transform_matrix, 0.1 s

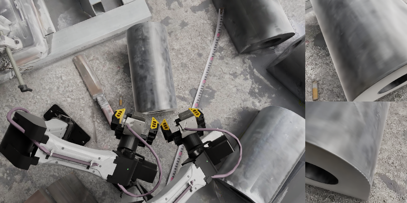R 313 -113 127, 34 79 -51, 92 -40 -2, 89. L 220 -11 154, 76 39 -53, 44 -90 -2, 94. Camera 230 -69 915, 8 7 -99, 68 -74 0
right matrix: 0.220 0.915 0.337 0.313 0.456 -0.402 0.794 -0.113 0.863 -0.021 -0.505 0.127; gripper: 0.089
left matrix: 0.481 0.442 0.757 0.220 0.214 -0.897 0.388 -0.011 0.850 -0.025 -0.526 0.154; gripper: 0.094

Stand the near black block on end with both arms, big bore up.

right matrix: 0.216 0.917 0.336 0.313 0.451 -0.399 0.799 -0.112 0.866 -0.021 -0.499 0.128; gripper: 0.088
left matrix: 0.457 0.427 0.780 0.221 0.199 -0.904 0.379 -0.014 0.867 -0.018 -0.498 0.157
